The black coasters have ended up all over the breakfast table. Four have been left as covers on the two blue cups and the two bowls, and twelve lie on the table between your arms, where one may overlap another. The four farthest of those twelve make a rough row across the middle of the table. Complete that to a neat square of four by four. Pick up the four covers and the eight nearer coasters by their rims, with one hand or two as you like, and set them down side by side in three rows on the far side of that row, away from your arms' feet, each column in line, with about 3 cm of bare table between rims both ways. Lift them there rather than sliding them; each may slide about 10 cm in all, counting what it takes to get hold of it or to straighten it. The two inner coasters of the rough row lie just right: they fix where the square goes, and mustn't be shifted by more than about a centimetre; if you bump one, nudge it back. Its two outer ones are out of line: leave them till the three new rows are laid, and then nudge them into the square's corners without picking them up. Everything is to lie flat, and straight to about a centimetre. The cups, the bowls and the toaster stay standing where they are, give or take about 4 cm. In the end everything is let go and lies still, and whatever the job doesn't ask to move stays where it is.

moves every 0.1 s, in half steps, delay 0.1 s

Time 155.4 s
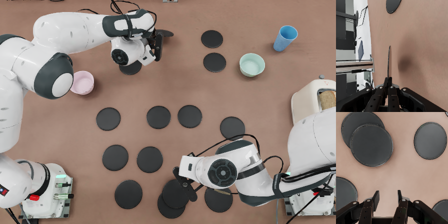C569 R522741285490598515446482582042e608592282 L480739448532557575486582444004e409631334

hold
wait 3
R489502497 L477510514
R476504498 L451518524
R448510500 L453528523
R419516502 L464538518e460518533
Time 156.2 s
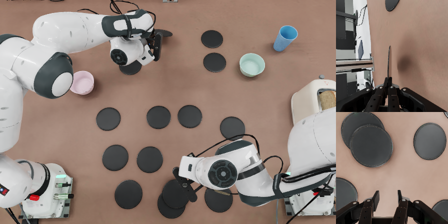C569 R520740285489598516446481582042e607593283 L476741450532557576485582444004e408631336

R426522501 L484530510e465516527
R418532501496500493500 L497522503
R411536502496500493500 L501514501
R404536503497502494500 L501510501
R395538503497502494500 L501510501
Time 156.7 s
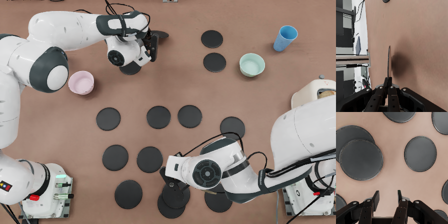C569 R507741286487598516446480582042e599597287 L474745451531558576487581443004e404633339

R392540503497502494500 L501512501
R394540502497502494500 L500514500e478510515
R392544503497502494500 L499514501e476510518
R394550504497502494500 L499514501
R415546504 L494512503
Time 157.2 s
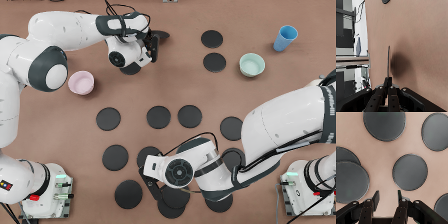C569 R489744286488598515446480582042e587605292 L475746451532557576487582444004e403634340

R432552504 L494510503
R445556503 L494510503
R462552503 L496508501501502499518
R476548504 L496508501501502499518
R484536504 L493512493500502500518e477500511
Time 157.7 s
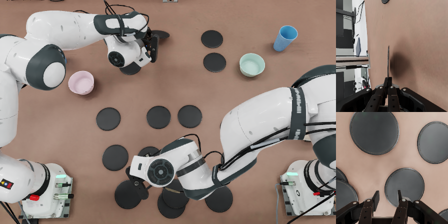C569 R481751286488598515446481582042e579612294 L475747451532557576486582444014e401635341

R490526504 L495512483499502499507e477494508
R490518504 L495508474
R493514504 L494506470
R493516504 L494506467
R494516503 L495506466
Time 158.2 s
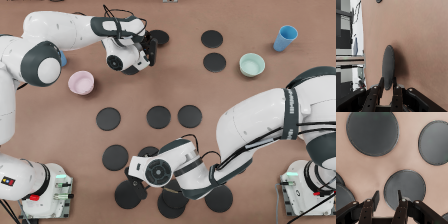C569 R480752286489598515446482582042e577614295 L473752448533558575486581444022e398635342

R496514501 L495502463
R497510500 L494500464
L491486462e479466490
L488474459e475456485
R501494501 L484448452
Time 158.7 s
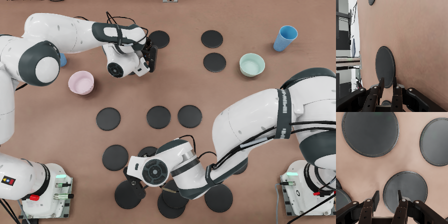C569 R479755287490598514447483583042e576616296 L473755443533557575486582444022e397634342

R503494500 L480426450
R503494500 L481428454501496499514
R503494500 L485438459500492497514
R504494502 L486460447496480493514
R504494502 L485476437490470490500e498446463
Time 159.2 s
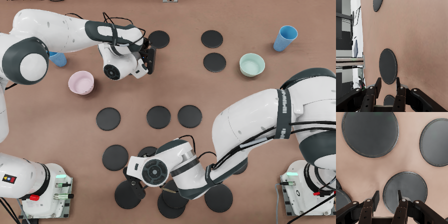C569 R479754286490598514447483583042e576616296 L472748435531558575490581442036e394626338

R504494502 L485484420486460486500e504446458
R504494502 L485484409485456484500
R504494502 L483480403483454483500
R504494502 L481476402483452483500
R504496502 L481472402483450483500
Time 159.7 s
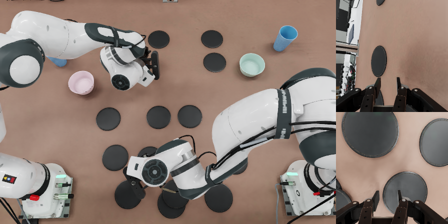C569 R479754287490598515447482583042e576616296 L472750422519564574511574434036e395621334

R504496502 L481472402485450481500
R506498500 L481472402486448480500
R504500499 L480474403485448478500
R504502499 L481474405485448478500
R504502499 L483474406485446478500
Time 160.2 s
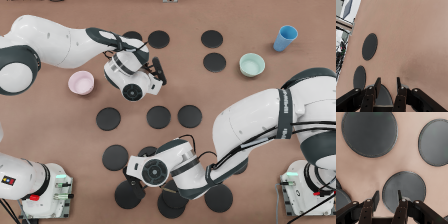C569 R479754287490598515447482583042e576615295 L470751404504572569538563432036e397615328

L482474409485446478500
L484474408488446478500
L487474408488446478500
L485476406488446478500
L487474408488448478500
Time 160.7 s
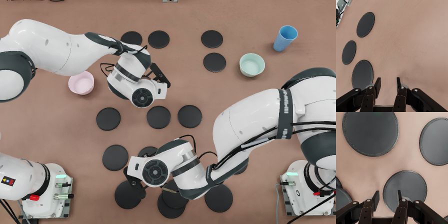C569 R480754287490598515446482583042e576615295 L469751385492581557567547443036e398610323

L487474411488448478500
L487474411488446478500
L487474411488446478500
L487476411486446480500
L488476412486446480500
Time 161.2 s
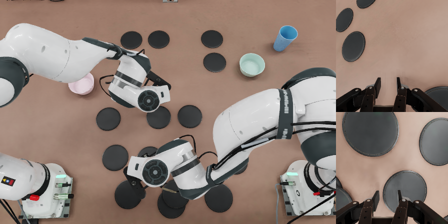C569 R480754287490598515446482583042e576615295 L468752369486588545584534459036e398607319

L487476413488444478500
L488476415488444478500
L488478415488444478500
L491478415486446477500
L494480415488446476500
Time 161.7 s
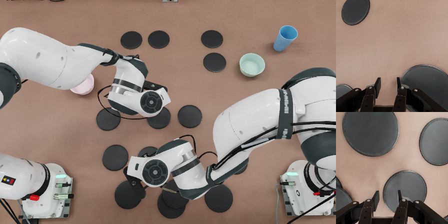C569 R480754287490598515446482582042e576615295 L466752351483594529596523484036e397604315

L495480416488446476500
L495480416488444476500
L496478418488444476500
L498478419488444476500
L496480421488444476500
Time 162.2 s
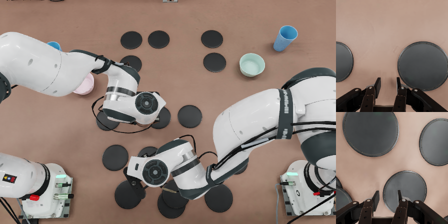C569 R479754287490598515446482582042e576615295 L466753333487598512599512512036e395601311

L496480424488444476500e483462430
L496480429491446476500e486462430
L495480455496458482500
L498482466499460484500
L501486475500464486500
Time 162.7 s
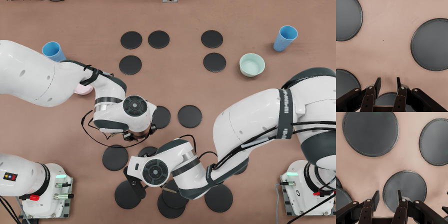C569 R479754287490598515446482582042e576615295 L464753317495600498593505537036e393598307

L503490477500464486500
L505490487502470487500
L506492494503474489500
L507494502503478489500
L508496503503478489500
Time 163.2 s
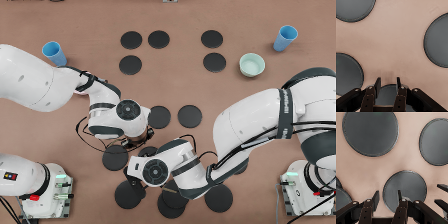C569 R479754287490598515446482582042e576615295 L464754312499600495589504546036e392598306

L508500503503478489500
L508498509503482492500
L511502512503484492500
L514506512504486493500
L517504512504486493500
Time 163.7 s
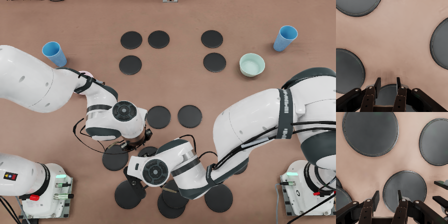C569 R479754287490598515446482582042e576615295 L463756311500600494586503551036e392598306

L517502509504488493500
L518500508503490492500
L518498510503492492500
L518498510503492492500
L517498512504492493500
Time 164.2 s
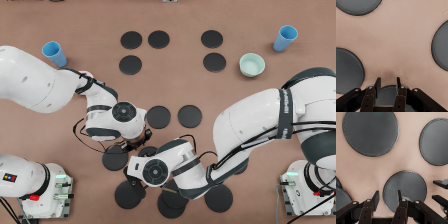C569 R479754287490598515446482582042e576615295 L463756311501600494585502553036e393598306

L513498507503494494500
L508498503
L506498503
L503498503
L500498503
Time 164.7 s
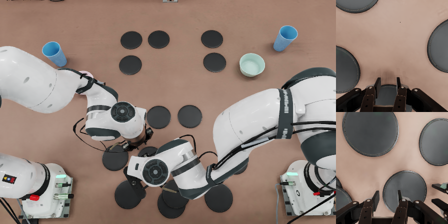C569 R479754287490598515446482582042e576615295 L465756312504600495583499555036e394598306

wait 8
R499508499 L500504503
R499514499 L500510503
R499514499 L500512503
R497518500 L501512499
R497520500 L503512497
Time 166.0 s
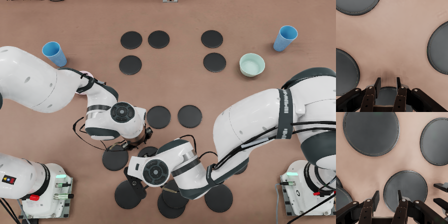C569 R480754286490598515446483582042e576615295 L464757313504600497584499555036e394598306

R496522501 L504512496
R496522501 L504512496
R493520501 L506512494
R493518501 L506514494
R491516503 L507514493
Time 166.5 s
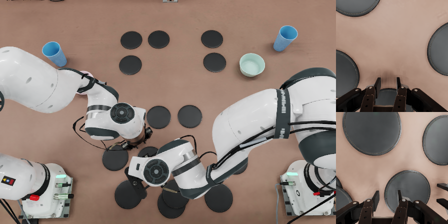C569 R480756286491599514446483583042e576616296 L464757313504600498584498555036e395598306

R491516503 L507516493
R491516503 L507514493494498500500
R491516503 L507514493494498500500
R490514501 L507512493
R490514501 L507510493
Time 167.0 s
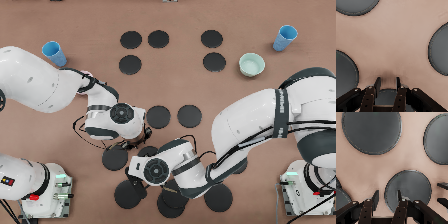C569 R481757286491599513446484583042e575617296 L464758313504600497584498555036e395599307

R489512503 L506510494
R489510503 L506508494
R489508503 L503504497
R489504503
R491504503
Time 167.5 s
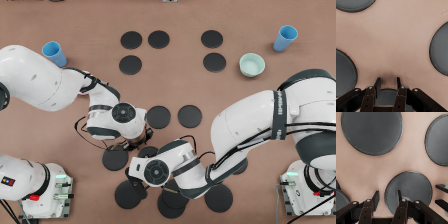C569 R480758286490598514445483582042e575617296 L465759312504600496583499555036e396600308

R496506501
R499506501
R503506500
R503506500
R503506500
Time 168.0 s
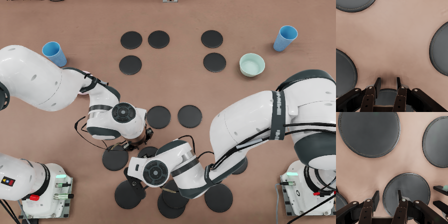C569 R479758287490598515446482582042e574618296 L465759312504600496583499555036e396600308

R503506500
R503506500
R503506500
R504506499
R504506499
R503504506
R501502510
R498502513
R497502517
R495502518
R494502520
R495502521
R495504521
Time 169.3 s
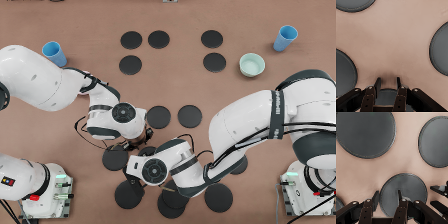C569 R477758288489598515447481583042e574618296 L465759312504600496583499555036e396600308

R495504521
R497504523
R498504518
R501504516500494497500
R502504514500494497500
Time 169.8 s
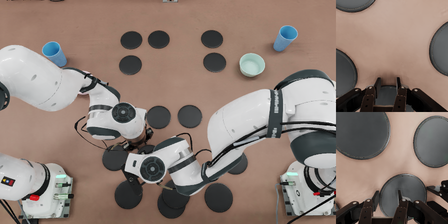C569 R476758290489598516448481583042e573619296 L465759312504600496583499556036e396600308

R502504514500494497500
R502504514500494497500
R502504514500494497500
R502504514500494497500
R502504514500494497500
R502504514500494497500
R502504514500494497500
R502504514500494497500
R502504514500494497500
R502504514500494497500
R502496514500494497500
R502490514500494497500
R502480514501494499500
R501468516503494500500
R500456517507494499500
R498444521513492499500
R497444520513492499500
R497444520511494500500
R500448520508494500500
R501452521508496500500
R502454523506496500500
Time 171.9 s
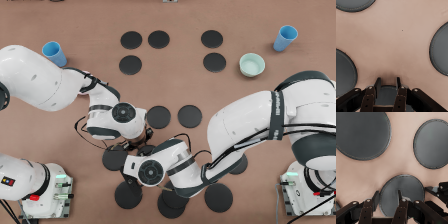C569 R475756289490598518447479582042e574618295 L465759312504600496583499556036e396600308

R502454523506496500500
R502458523506496500500
R502466523
R504476521
R505484520
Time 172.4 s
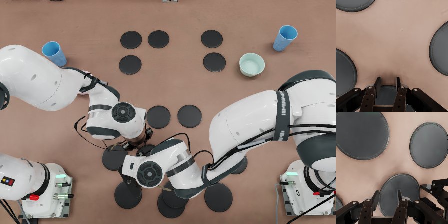C569 R475752290489597520446477581042e575617294 L465759312504600496583499556036e396600308

R505488520
R505488520
R505488520
R505488520
R505488520
R505488520
R505488520
R505488520
R505488520
R505488520
R502482523509496492500
R499476528516496485500
R495474530525494479500
R488476531529492475500
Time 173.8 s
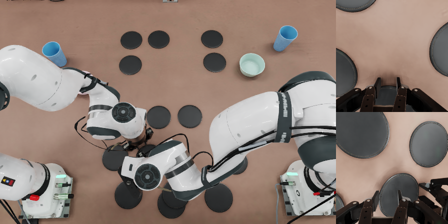C569 R476750291494597525445476580042e574617292 L465759312504600495583499556036e396600308

R485486531529496472500
R484502529528498468500
R482518528526510470500
R482530525523518469500
R484534526522530476500
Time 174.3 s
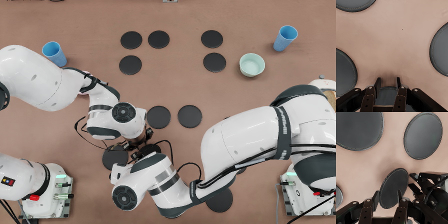C569 R475743293511589543442471576042e569622286 L465759312504600495583499556036e396600308

R487536529520542481500
R491536531521546491500
R492534532526544498500
R494530531532532508500
R496528531538524514500
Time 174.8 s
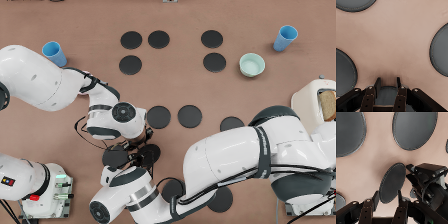C569 R475742293527581553459460582042e562632279 L465759313504600495583499556036e396600308

R494526531535510516500
R492522532531500518500
R495524527525496518500
R504524504518494516500
R512516489522488520500
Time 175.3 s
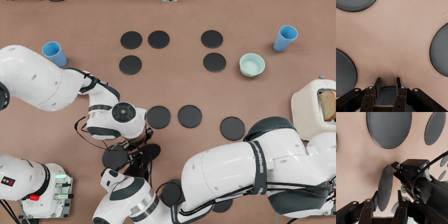C569 R472742299520571568468439572042e561634273 L465759313504600495583499556036e396600308

R517510481526482525500
R523504478524480522500
R530502480519480517500
R530498485514480514500
R530500491512482513500
